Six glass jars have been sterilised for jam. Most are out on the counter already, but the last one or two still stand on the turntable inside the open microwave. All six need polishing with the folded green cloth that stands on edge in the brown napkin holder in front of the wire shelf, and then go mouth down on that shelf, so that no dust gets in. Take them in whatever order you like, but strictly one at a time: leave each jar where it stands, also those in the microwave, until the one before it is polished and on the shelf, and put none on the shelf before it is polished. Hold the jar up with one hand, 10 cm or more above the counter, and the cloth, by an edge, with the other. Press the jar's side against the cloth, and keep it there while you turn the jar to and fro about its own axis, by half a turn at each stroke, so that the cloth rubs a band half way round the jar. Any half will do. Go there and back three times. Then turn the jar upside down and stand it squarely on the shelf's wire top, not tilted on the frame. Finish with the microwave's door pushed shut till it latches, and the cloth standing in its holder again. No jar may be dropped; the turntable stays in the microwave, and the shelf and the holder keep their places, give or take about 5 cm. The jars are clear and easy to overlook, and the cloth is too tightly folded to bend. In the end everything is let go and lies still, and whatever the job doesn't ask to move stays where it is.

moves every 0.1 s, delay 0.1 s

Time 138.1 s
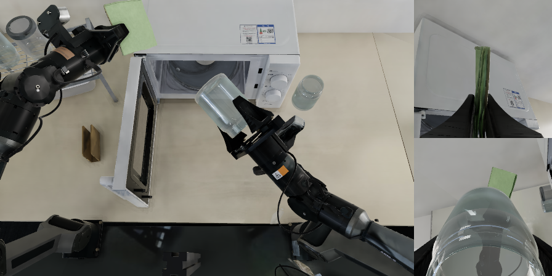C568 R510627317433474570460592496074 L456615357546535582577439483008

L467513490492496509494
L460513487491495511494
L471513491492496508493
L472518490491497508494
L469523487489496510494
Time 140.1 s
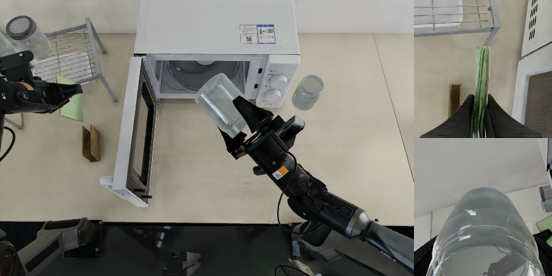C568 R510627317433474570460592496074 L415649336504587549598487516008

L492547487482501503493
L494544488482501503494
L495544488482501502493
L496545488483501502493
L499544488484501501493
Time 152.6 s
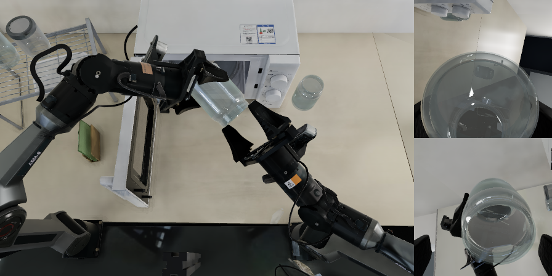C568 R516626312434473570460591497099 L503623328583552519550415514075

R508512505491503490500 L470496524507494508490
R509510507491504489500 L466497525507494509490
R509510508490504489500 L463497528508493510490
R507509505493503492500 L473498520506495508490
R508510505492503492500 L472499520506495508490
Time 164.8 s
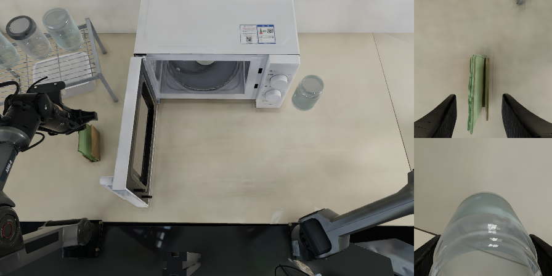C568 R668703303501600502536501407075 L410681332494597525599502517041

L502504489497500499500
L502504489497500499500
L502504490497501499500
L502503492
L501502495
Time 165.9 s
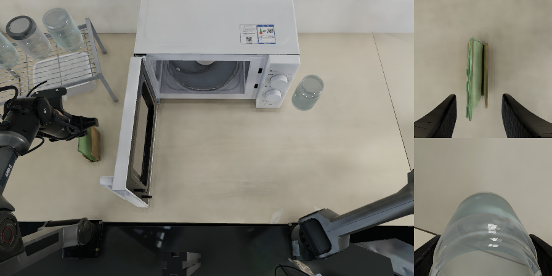C568 R667703302501600502536501407075 L411682328496598521599500516041

hold
hold
R500486500501500498490 L498511505
R500472500502500495490 L497522511
R494461503505502494490 L496528514
R490452507509504493490 L497530514
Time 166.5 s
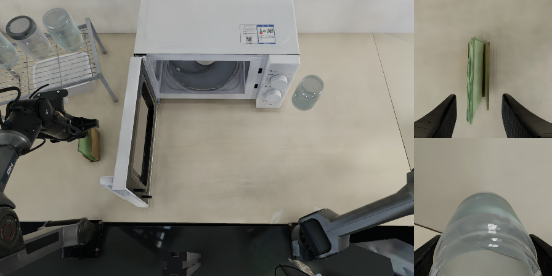C568 R666700302502600502537501407075 L410686329496598520599501516041

R481455512511505495490 L498524510
R474461516512505498490 L499519507
R472466518512505499490 L499516505
R469469519511505500490 L500514505
R468470520511505500490 L500513504
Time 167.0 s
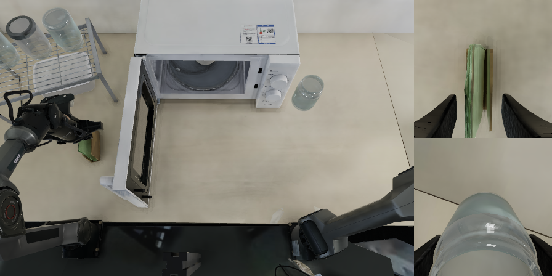C568 R657686306506599513531511406075 L410694331496598520599500516041

R467470521511505500490 L500512504
R479477515508504499490 L500509504
R479478515508503499490 L500506504500499500494
R474477516509503499490 L500504504500499500494
R469474518510504500490 L500504503
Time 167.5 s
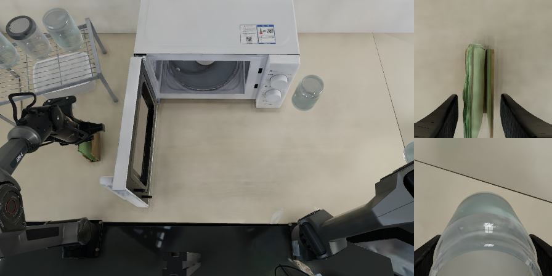C568 R644679312504597522526520406075 L410696331496598520599500516036

R479478516509503499490 L500503504
R479478516509503499490 L500503504501500500483
R474478517509503499490 L500502503501500500483
R469475518510503500490 L499501502501500500492
R478478516509503499490
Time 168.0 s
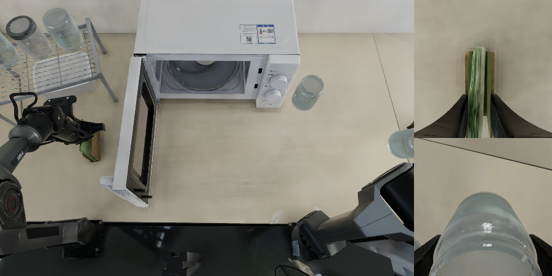C568 R631673317503595530523528407075 L409697331496598521599500516019

R478478516510503499490 L500501500500500500482
R473478516510503499490 L500501500499500500482
R468475518511503500490 L500501499499500500492
R478479515510502499490 L500500499500500500493
R478479515510503500490 L500500500500500500493
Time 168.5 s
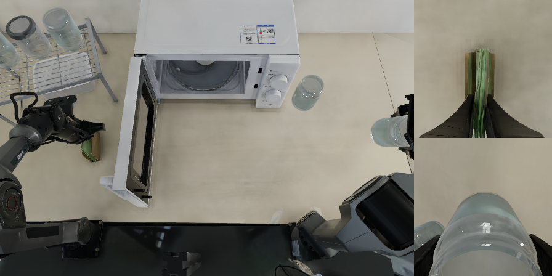C568 R618667322502593538520537409075 L409697332496598521599500516008

R474478515511502500490
R468475517512503500490
R477478514510502500490
R477478514511502500490 L500487499
R473477514512502501490 L500474499
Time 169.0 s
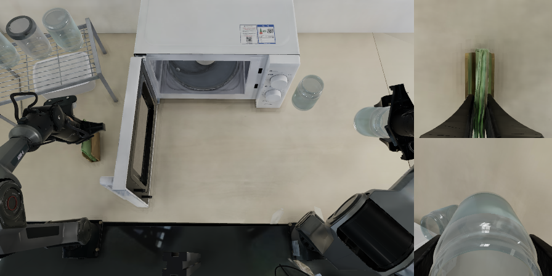C568 R606662326500589546518545413075 L409697332496598521599500516008

R466474515513502502490 L500464499
R476477513511502501490 L500469500
R476477512511502501490 L500468499
R472476512512502502490 L500465499
R466473513514502503490 L500458499
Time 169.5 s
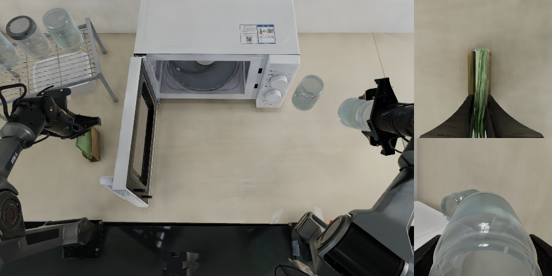C568 R594657329497584554515554417075 L410687332496598519599500516008

R475476511512501502490 L500468499
R475475510512501502490 L502468499503499498493
R472474510513501503490 L503465500506498497493
R465471510515501504490 L504458501509498495493
R476475508513501503490 L503467501507499497493
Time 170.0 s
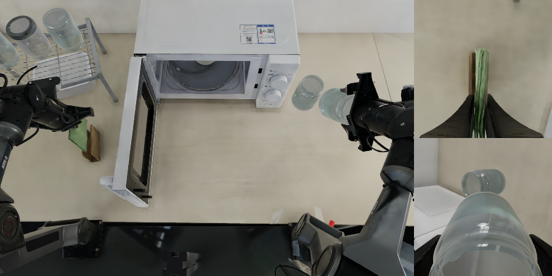C568 R580651331493577563513563424075 L410675332498597522598498518008

R475474507513500504490 L506467502509499495493
R472472506514500505490 L508464502511498494493
R465468506516499507490 L510458504513497492493
R475472506514500505490 L508467503510498494493
R475471504515500506490 L510466503511499494493
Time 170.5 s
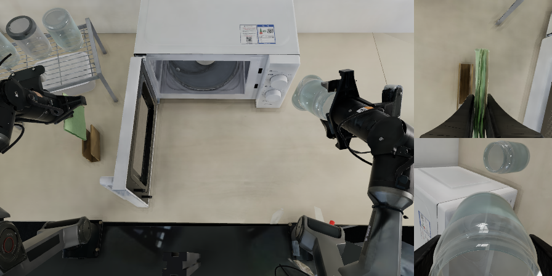C568 R566646332486569571510573432075 L412662334505594535597487521008

R471468503516499508490 L512463503512498493493
R466465501517498509490 L514457504514498492493
R466463500518497510490 L516453505515498491493
R468463498518497510490 L517452504515498489493
R472464498518497509490 L516455503514498490493
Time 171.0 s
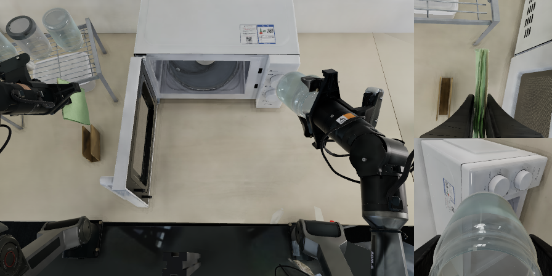C568 R552639331475555579504583444075 L417648337513586549594474521008

R473464497518497510490 L518455503514498489493
R474463496518496511490 L520454503514498488493
R477464496517496511490 L520456502514499489493
R477463495518495511490 L523457502514499487493
R476462493518494512490 L527457502515500486493
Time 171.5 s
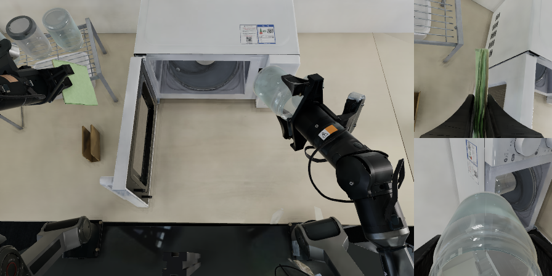C568 R539632328462538584496590457075 L424633339524574562588457518008

R481464494517495511490 L524461503514500488493
R481464492517495513490 L531465503514502486493
R478463491518494514490 L537468503514503484493
R483466492516495512490 L531475501512502486493
R483466491517495513490 L534482500511503485493
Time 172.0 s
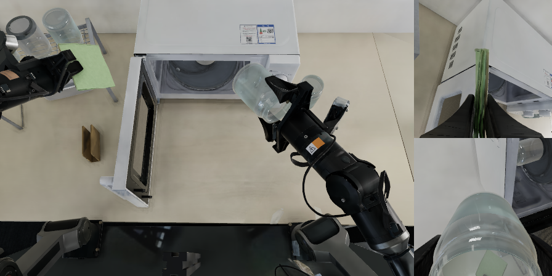C568 R528626324449520583487594469075 L435622341537558572578438510008

R482466489518493514490 L538487499510503484493
R484467490516494513490 L535488499509503486493
R487468491515495513490 L536490498509503485493
R489470491515495513490 L539491497509504484493
R490472491514495512490 L538492496508504485493
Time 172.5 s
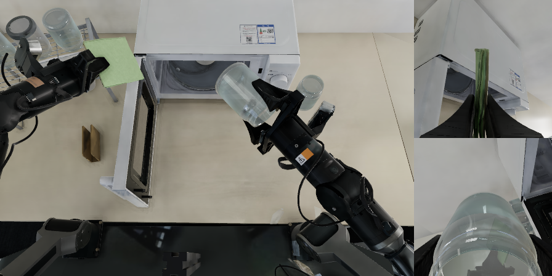C568 R520622321439503579478595480075 L450621341551543575565424500008

R492473492513496512490 L539493494507503485493
R494474493512497511490 L540494492507503485493
R495475493512497511490 L541495491507502484493
R498476495510498508490 L527493493506501488493
R498477496510499508490 L525493491504500490493
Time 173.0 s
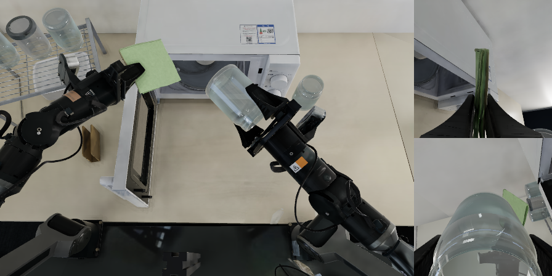C568 R516620318435489575469594487075 L467623338562528573548412493008

R498478496509499507490 L530496488503501490493
R497479496509498508490 L537499485502501488493
R499481498508499507490 L526499490502500492493
R499481498508499507490 L525501488501499492493
R498481496509499507490 L528502484500499492493
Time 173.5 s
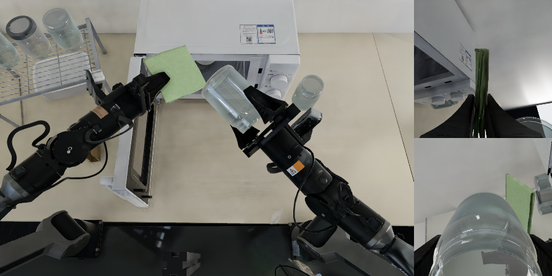C568 R515619316433482572464593490075 L480624333566518573536407490008

R499481497508499506490 L522501486500498494493
R498489498507500505490 L519504486498497496493
R497497500505500505490 L517504485498497497493
R498497501505501504490 L514503486499498498493
R498498503505501505490 L507502492
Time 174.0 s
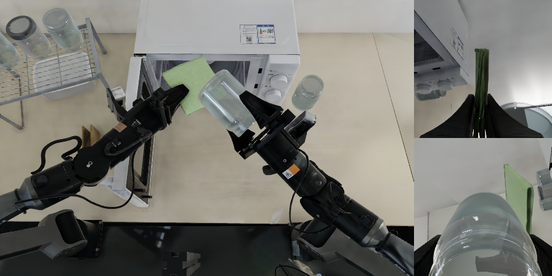C568 R513622315432479570463593492075 L489626326566514574527404494008

R498496503506501505490 L502499497
R498495502506501505490 L500498499
R498495501505501504490 L501497499
R498496501504501503490 L501496498
R498498502503501502490 L501495498
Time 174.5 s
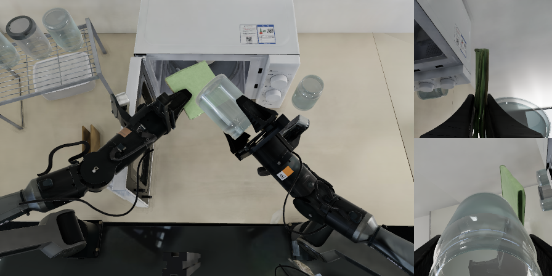C568 R512625316433476570461592494075 L490627326565515575528404495008

R498499503503501502490 L501494498
R498501503502501502490 L501495498
R498500503 L501495498
R498499502 L502495498
R498499502512505488490 L501496499
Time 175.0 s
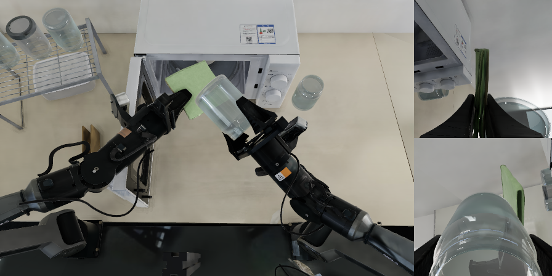C568 R511626316434473570458591496075 L490627326565515575528404495008

R499499503523510477490 L501496499
R499500503536516463490 L500497499
R498500503544519454490 L500497500
R499501503548521449490 L500498500
R499501504549522449490
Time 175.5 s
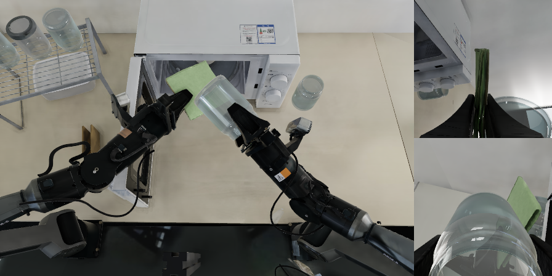C568 R511625315433472569499593537075 L490627325565515574528404494008

R499502505549522448490
R499503505549522448490
R499503504549522448490
R499504504549522447490
R499503505549522446490
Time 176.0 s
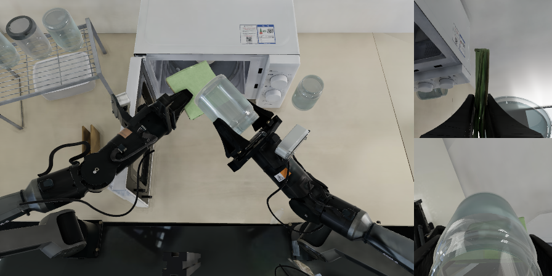C568 R511623315433472569563527573075 L490627325565514574528404494008

R499504505549523446490
R499504505549523446490
R499503505549522447490
R499504504548522447490 L499499500
R500503505548522448490 L499499500
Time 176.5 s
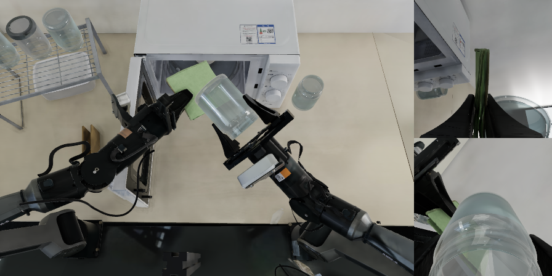C568 R510624314433473569565433536075 L491627325565514574528404494008

R499503505543520453490 L500498500
R500503505538517459490
R500502504523511474490
R500502504511506486490
R500502504503503494490
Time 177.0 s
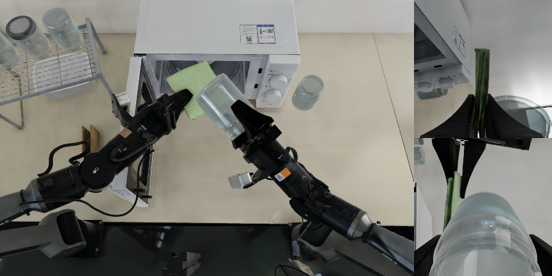C568 R510625314434473570519404481075 L490627325565514574528404494008

R500502504
R500501504
R500501504
R500501504
R500501503
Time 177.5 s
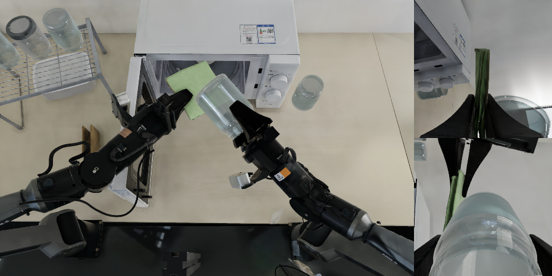C568 R510625314434474570516404479075 L490627325565515574528404494008

R500501503
R499502502
R499502501
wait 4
R499501500489496511490 L500500500
R499501500479491523490 L500501500
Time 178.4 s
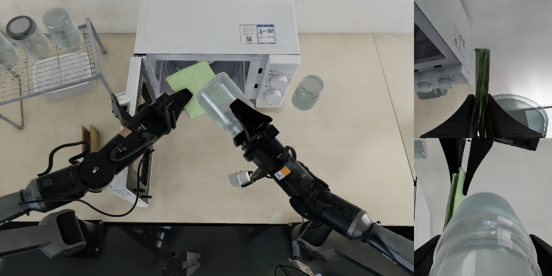C568 R510625315434474571516403480075 L490627325565514574528404494008

R500501500465486537490
R499501499456481545490
R497502497453478550490 L500502500
R497502496451478551490 L500502500
R496502495452477551490
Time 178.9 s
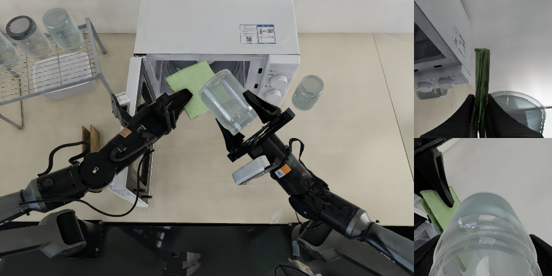C568 R511624317436474572564430532075 L490627325565514575528404494008

R496503495452477551490 L499502500
R497502495451477551490
R496503495451477551490
R497503495451477551490
R497502495451477551490
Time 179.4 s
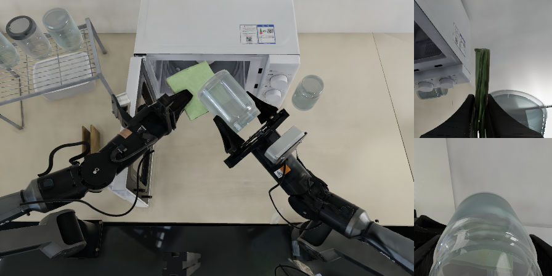C568 R512624317435473571568522570075 L490627325565514574528404494008

R497502495451478551490 L499500501
R497502495452478551490 L500499501
R497501495452478551490 L500498501
R497501495452478551490 L500498501
R497501495457479545490
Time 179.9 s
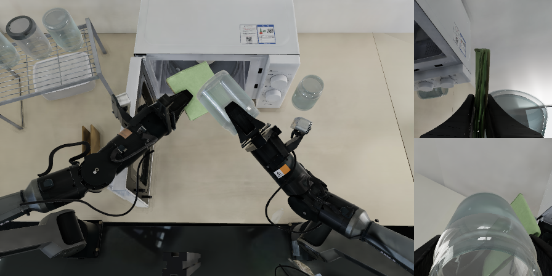C568 R512625318435473571503592538075 L490627325565515574528404494008

R497500495463482540490
R497500495488492513490
R497500494511502488490
R497500495532511466490
R497500495543516454490 L500500500
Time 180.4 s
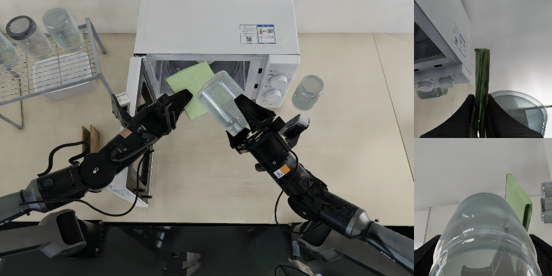C568 R512625317435472571472595512075 L490627325565515574528404494008

R499501496548518449490
R499501497550519447490
R500502498550520447490
R501503498551521446490 L500501500
R501503499551521446490
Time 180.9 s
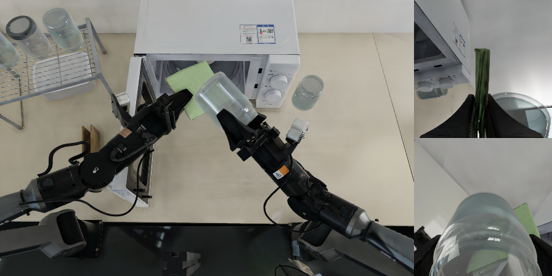C568 R511624316433472569542563565075 L490627325565514574528404494008

R500504499550521446490
R500503499550521446490
R500504499550521446490 L500501500
R500504499550520447490 L500500500
R501503499550520447490
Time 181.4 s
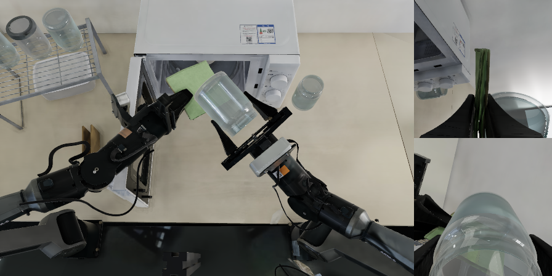C568 R510623316434473570575467558075 L490627325565514574528404494008

R501503499550521447490
R500503498550521447490
R501503498544518453490 L500499500
R501502498539516459490
R501502498513505486490
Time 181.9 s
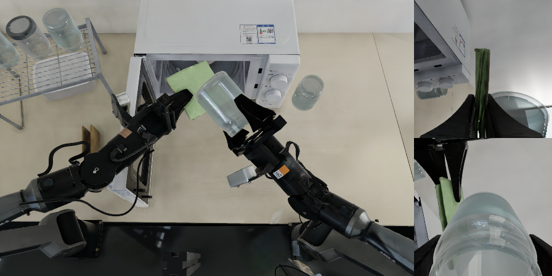C568 R510624315434474571533406496075 L490627325565514574528404494008

R501502498491496509490
R501501498469487532490
R500501498458482544490 L500500500
R500501497453480549490
R499501497451479551490
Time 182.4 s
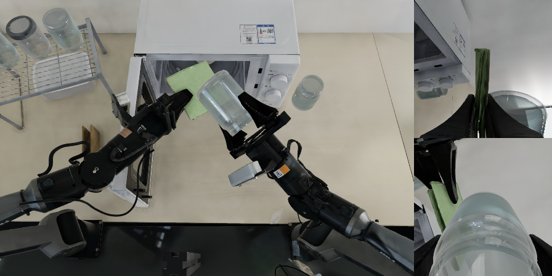C568 R510624316435474572553417519075 L490627325565515574528404494008

R499502496451478552490
R498502495451477552490
R497502495451477552490
R497502495451477551490
R497502495452477551490
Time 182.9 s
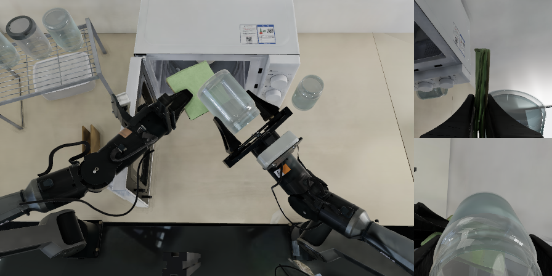C568 R512624317435473571574503568075 L490627325565515574528404494008

R496503495451477551490
R496502495452477551490
R496502494452477550490
R497502494452477551490
R497502495452478551490 L500499500
